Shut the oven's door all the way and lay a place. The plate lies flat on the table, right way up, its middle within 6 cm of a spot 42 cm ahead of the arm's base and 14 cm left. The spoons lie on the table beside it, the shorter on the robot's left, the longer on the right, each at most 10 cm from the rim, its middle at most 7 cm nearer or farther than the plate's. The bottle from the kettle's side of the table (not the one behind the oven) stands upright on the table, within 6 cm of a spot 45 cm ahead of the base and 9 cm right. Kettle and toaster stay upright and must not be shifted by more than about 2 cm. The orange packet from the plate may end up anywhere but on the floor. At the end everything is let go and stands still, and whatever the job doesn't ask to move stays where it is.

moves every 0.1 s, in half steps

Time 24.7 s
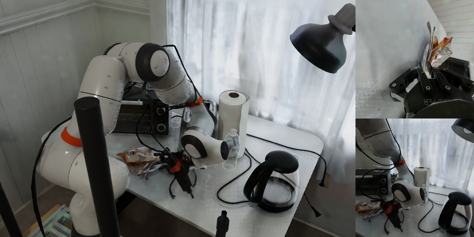C532 R479725516428556541451417528021e470585465

R503510493
R503510493
R503510493
R503510493
R503510493
R503510493
R517502486
R530494477
R542484469497498495500
R549472462496494491500
R534454460491480480500
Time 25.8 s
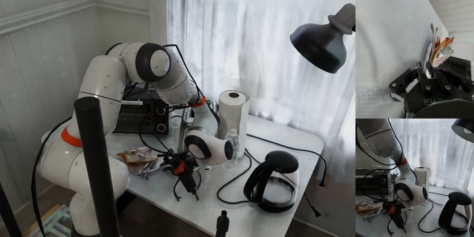C532 R485725513430559539448420529021e469584464

R512436465486470468500
R493420471484460458500
R473408475480456453500
R456414467479456451512
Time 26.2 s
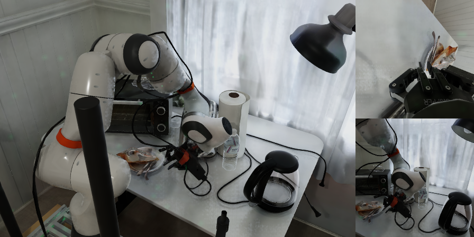C532 R488719509439576520427436522022e462576460

R445424458481456450512
R435444447481458450509
R428458440482458452500
R423468436482458452500
